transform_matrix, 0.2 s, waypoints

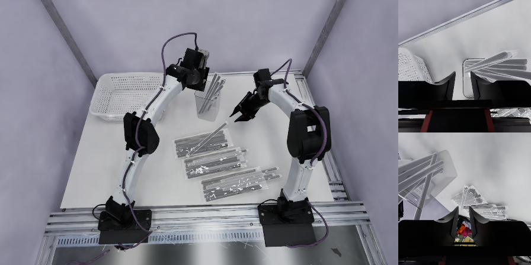R 390 -149 119, 23 47 -85, -55 -66 -52, 25. L 531 4 173, 66 -26 -71, -37 -93 0, 40. Camera -186 -9 937, 52 2 -85, -3 -100 -4
right matrix: 0.803 -0.548 0.234 0.390 -0.587 -0.659 0.471 -0.149 -0.104 -0.515 -0.851 0.119; gripper: 0.025
left matrix: 0.656 -0.369 0.658 0.531 -0.264 -0.929 -0.258 0.004 0.707 -0.004 -0.707 0.173; gripper: 0.040

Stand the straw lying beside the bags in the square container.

right matrix: 0.753 -0.639 0.160 0.395 -0.617 -0.598 0.512 -0.132 -0.231 -0.484 -0.844 0.080; gripper: 0.026
left matrix: 0.666 -0.369 0.648 0.528 -0.269 -0.929 -0.254 0.005 0.696 -0.005 -0.718 0.170
